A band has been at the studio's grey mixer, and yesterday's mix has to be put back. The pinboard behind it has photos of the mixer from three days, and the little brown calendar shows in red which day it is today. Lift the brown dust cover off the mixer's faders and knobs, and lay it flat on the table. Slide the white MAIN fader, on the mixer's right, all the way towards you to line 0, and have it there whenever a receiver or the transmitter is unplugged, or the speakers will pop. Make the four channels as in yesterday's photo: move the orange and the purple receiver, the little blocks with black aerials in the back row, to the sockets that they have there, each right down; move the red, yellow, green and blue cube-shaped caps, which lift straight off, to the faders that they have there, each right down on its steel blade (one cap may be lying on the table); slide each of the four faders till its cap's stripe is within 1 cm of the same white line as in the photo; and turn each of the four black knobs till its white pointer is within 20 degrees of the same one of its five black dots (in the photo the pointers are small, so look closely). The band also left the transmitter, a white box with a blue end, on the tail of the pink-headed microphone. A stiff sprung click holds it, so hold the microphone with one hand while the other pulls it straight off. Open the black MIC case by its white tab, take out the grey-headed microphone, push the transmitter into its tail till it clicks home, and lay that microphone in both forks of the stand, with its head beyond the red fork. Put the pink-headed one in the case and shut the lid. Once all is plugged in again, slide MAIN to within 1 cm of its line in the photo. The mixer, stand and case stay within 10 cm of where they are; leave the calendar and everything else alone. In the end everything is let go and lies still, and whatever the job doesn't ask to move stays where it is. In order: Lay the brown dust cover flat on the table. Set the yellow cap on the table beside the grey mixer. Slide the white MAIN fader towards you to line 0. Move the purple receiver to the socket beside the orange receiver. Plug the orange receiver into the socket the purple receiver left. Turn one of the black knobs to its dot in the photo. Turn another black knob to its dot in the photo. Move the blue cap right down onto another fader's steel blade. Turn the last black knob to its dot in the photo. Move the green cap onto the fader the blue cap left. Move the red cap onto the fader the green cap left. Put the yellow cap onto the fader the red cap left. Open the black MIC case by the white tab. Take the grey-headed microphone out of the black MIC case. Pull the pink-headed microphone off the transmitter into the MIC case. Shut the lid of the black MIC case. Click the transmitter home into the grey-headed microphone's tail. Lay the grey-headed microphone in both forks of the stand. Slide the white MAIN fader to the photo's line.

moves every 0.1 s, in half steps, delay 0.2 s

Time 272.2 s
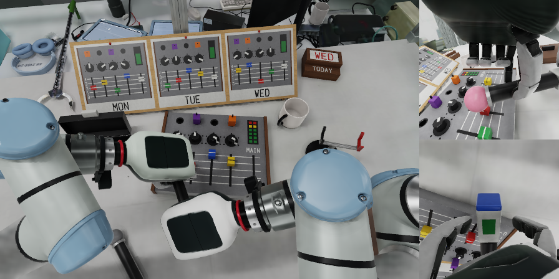C563 R487651264486594532407498463055 L474653294501600498593500537030

R502506501
R501508503
R499508502
R499508502
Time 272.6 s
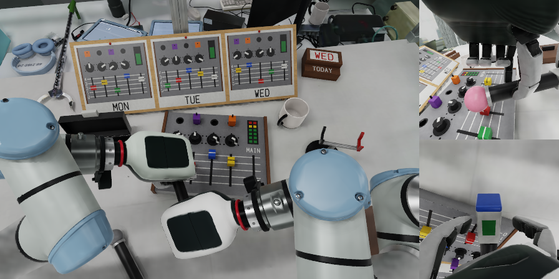C563 R486652265486594532407498463055 L474653294501600498593500537030

R502506501
R502506501
R501506503
R501508503
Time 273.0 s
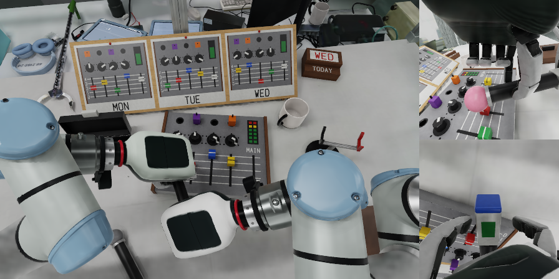C563 R486653265486594532407498463055 L474653294501600498593500537030

R501508503
R502506501
hold
hold
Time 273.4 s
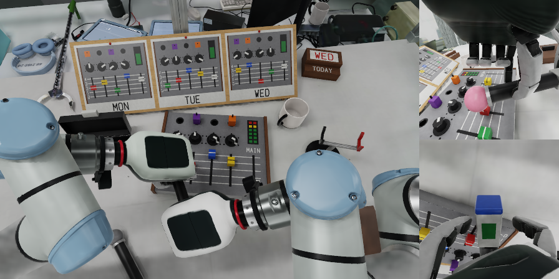C563 R486654265486594532407498463055 L474653294501600498593500537030

R500502500500500500460
R500502500500500500460
R500500500500500500461
R500500500500500500473
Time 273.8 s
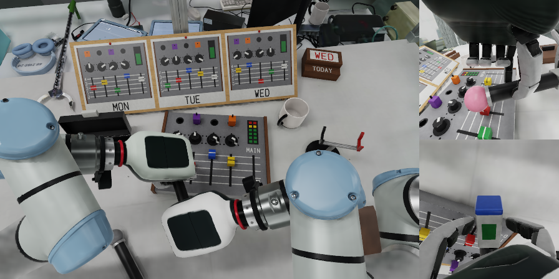C563 R486654265486594532407498463036 L474653294501600498593500537030

R500500500500500500473
R500500500500500500473
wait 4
R504500493
R505500487
R509500480
R509502477
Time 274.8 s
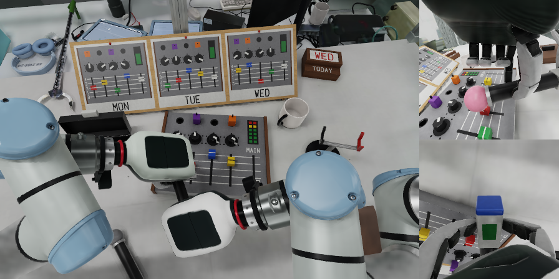C563 R486654265486594532407498463030 L474653294501600498593500537030

R510500476
R510500476
R509500477
R507500481
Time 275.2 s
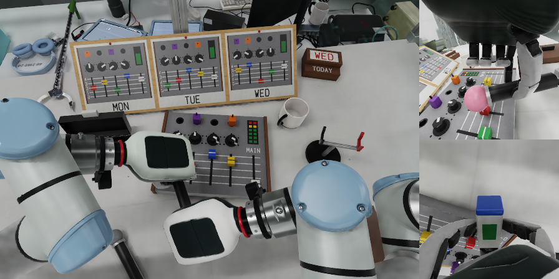C563 R488654261486594532407498463031 L474653294501600498593500537030

R506500482
R506498482
R506498485
R506498485
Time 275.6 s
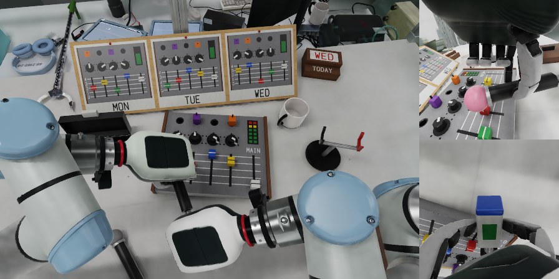C563 R489655258486594532407499463031 L474653294501600498593500537030

R504498489
R502500489
R502498489
R502498489
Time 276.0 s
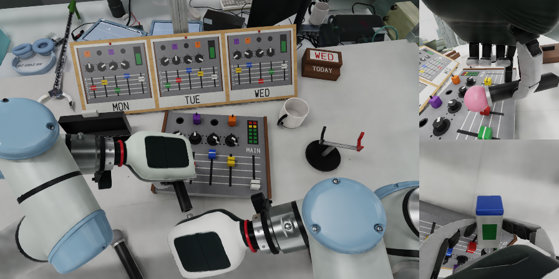C563 R490655256486594532407499463031 L474653294501600498593500537030

R503498490
R502498492
R503498490
R502498492
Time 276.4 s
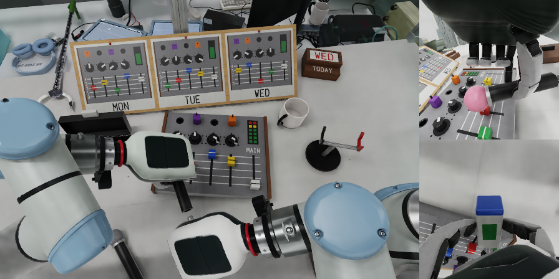C563 R491654255486594532407499463031 L474653294501600498593500537030

R502498492
R501498494
R501498494
R501498494
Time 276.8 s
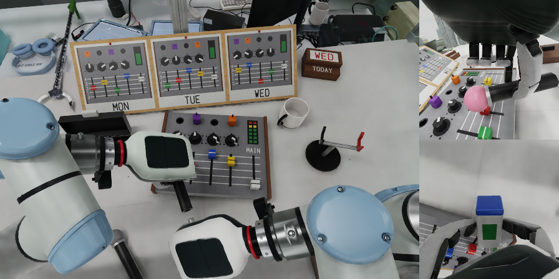C563 R491654253486594532407499463031 L474653294501600498593500537030

R502498492
R502498492
R502500492
R501498494
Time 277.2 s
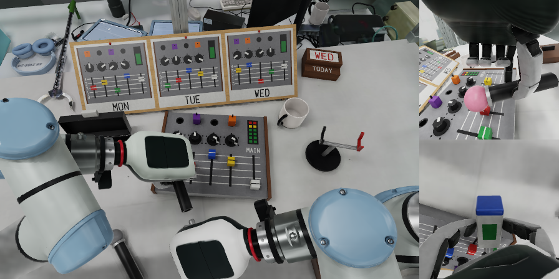C563 R491654252486594532407499463031 L474653294501600498593500537030

R501498494
R500498496
R500498496
hold
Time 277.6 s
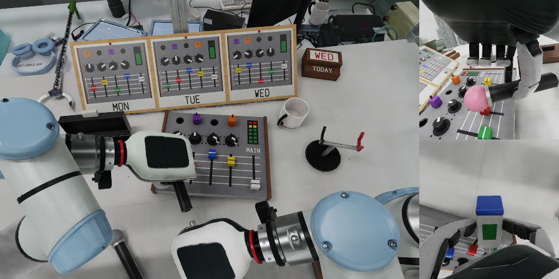C563 R492654252486594532407499463031 L474653294501600498593500537030

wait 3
R499494495495500497490
R501482487481500493490
R507462476464498486490
R517446471454498480490
R524438470455500478490
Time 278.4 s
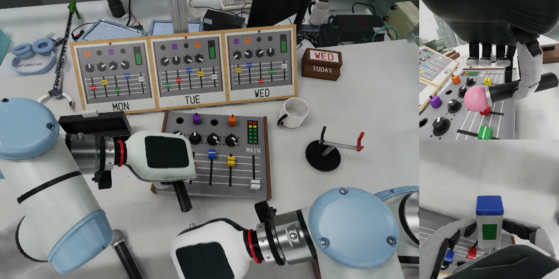C563 R492652250488596525407499463031 L474653294501600498593500537030

R519450479466502483490
R510472490483500493490
R501492498
hold
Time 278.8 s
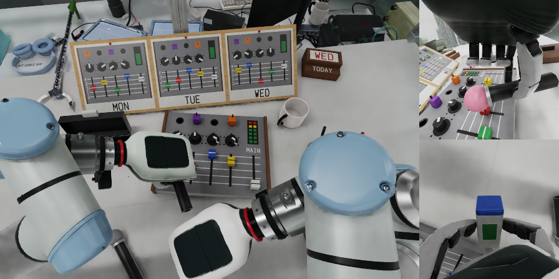C563 R496643245500600501407500463031 L474653294501600498593500537030

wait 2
L497504505500496500490
L484514516497486501490
L462528533494470503490
L440542548491456504490
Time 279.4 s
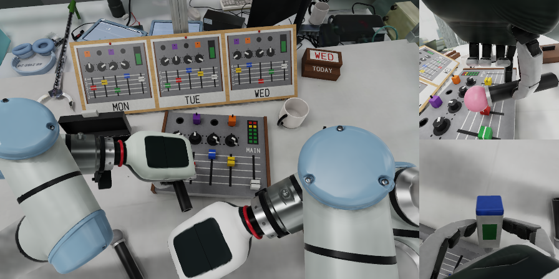C563 R496643245500600500407500463031 L474654295501600498592500539030

L416554565490442506490
L396560576491434504490
L376560583494426503490
L359556584497424501490
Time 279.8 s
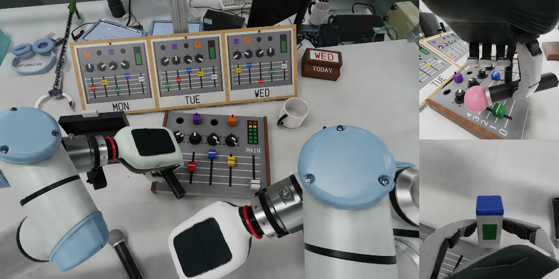C563 R496643245500600500407500463031 L463661304500600493578504563030

L341548586502422501490
L333542581506424501490
L329528576511428502490
L335516566516434500490
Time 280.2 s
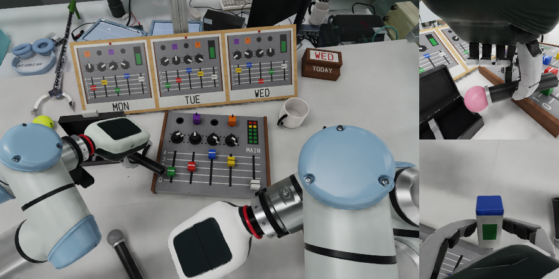C563 R496643245500600500407500463031 L437670319503600493541506591030

L352506553516444500490
L371498543518454501490
L401494531513468501490
L434494517509480501490
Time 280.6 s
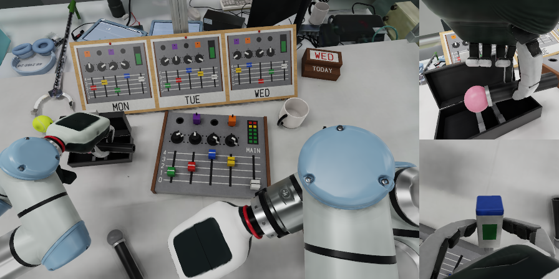C563 R496643245500600500407500463031 L409673331504600503502497600030

L471498506504492500490
L489498503
hold
hold
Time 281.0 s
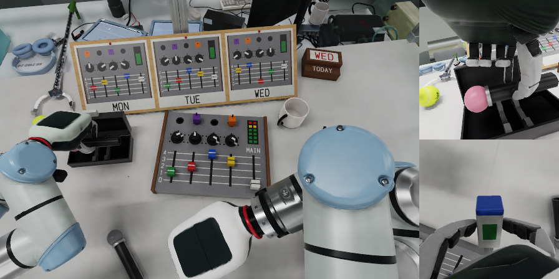C563 R496643245500600500407500463031 L398672334503600509490491599030

hold
L499512497
L497524498
L497528498
L496530500
L498530499
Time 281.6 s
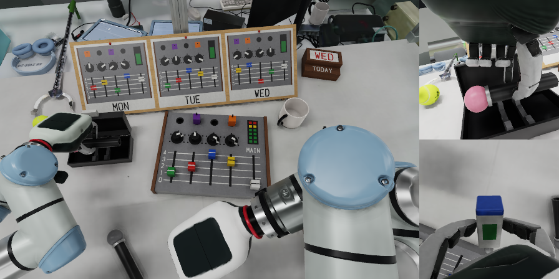C563 R496643245500600500407500463031 L398674333503600509490491599030

L498526499
L500524500
L500528500
L498524499
